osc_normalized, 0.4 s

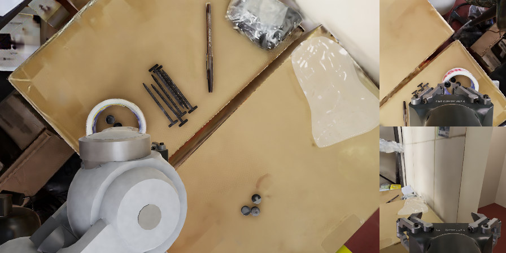R 420 -342 180, 93 26 -28, 27 -96 1, 102. L 536 188 85, 6 1 -100, -5 100 1, 14. Camera 593 151 720, -3 -7 -100, 2 -100 7

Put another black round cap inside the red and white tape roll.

[0.000, 0.000, 0.000, 0.000, 0.000, 0.000, -1.00, 0.084, 0.167, -0.144, 0.001, -0.014, 0.028, 1.00]
